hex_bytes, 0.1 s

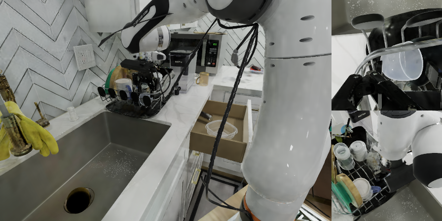R -98 322 790, -5 100 3, -88 -5 48, 68. Camera 426, 0 46 89, 100 0 0

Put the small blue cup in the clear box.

7FD7FF7EE80080080071C
